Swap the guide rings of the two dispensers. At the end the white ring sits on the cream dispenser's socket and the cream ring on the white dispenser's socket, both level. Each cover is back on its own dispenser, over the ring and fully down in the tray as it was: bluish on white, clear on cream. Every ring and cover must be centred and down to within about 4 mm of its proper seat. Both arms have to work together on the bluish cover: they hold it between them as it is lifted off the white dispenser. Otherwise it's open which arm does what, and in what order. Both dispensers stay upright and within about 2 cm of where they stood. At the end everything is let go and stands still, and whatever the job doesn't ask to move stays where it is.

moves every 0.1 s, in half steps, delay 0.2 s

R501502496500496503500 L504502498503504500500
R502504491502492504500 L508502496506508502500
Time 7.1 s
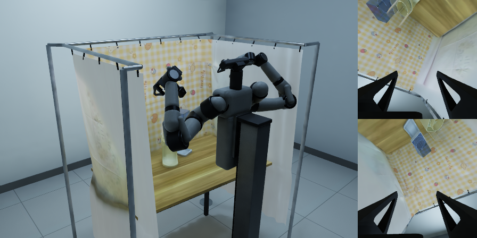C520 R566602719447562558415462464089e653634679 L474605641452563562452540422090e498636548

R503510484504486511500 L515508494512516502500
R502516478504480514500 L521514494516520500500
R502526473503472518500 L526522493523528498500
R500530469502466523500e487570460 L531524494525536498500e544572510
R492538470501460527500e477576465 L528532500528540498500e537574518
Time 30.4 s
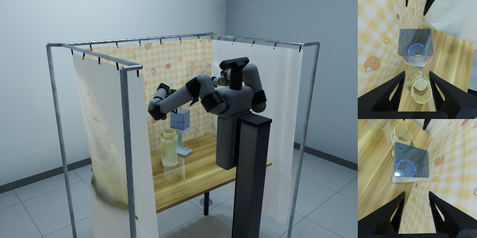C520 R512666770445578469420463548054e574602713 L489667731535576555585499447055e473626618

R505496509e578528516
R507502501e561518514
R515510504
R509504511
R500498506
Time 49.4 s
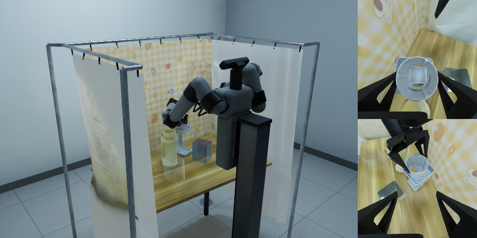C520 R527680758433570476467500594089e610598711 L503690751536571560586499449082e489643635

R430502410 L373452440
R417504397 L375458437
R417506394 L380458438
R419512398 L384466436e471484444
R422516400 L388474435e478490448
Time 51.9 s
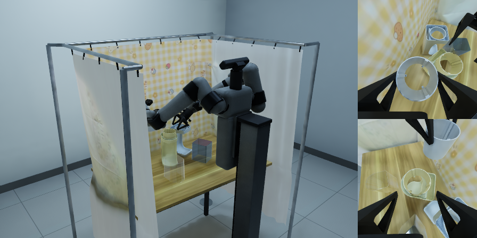C520 R493687716433570476467500594089e595601712 L453679720536571561587499450082e472634609

hold
R494506498
R488510498500498500500
R477522494
R465528489
R466530485
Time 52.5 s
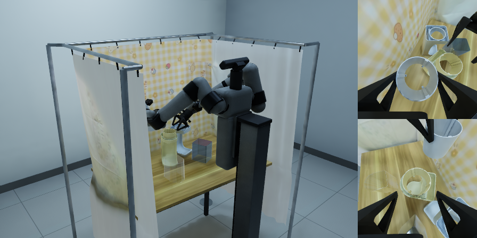C520 R492689716433570477467500594089e594603712 L453679720536571561587499450082e472634609

R470530486
R475524492
R478520492
R482514493
R485512496
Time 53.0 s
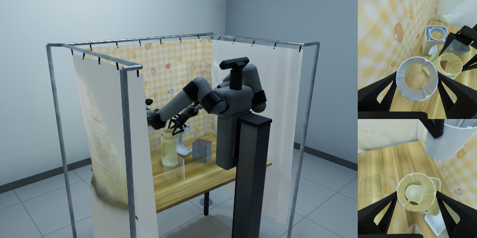C520 R485696714433570476466500594089e587609712 L453679720536571561587499450082e472634609

R493506499
R496502499
R499500502501500498486
R499498502501500498486
R496498502500500500492
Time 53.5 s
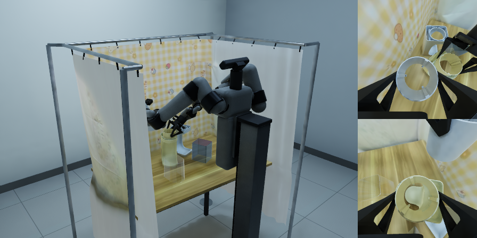C520 R483698713433570476466500594086e585611712 L453679720536571561587499450082e472634609

R497498500500500500495
R497496500500498500495
R499498502500498500495
R499498502500500500505
R497498503
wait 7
R500488500
R500478500
R506458502
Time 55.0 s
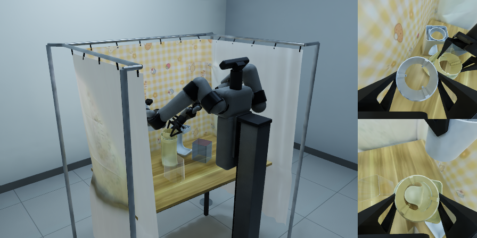C520 R483698713433571476467500594080e585610712 L453679720536571561587499450082e472634609

R510444506
R541438535 L510500498
R567438554 L519498495
R582442589 L549498491
R582450605 L568504484
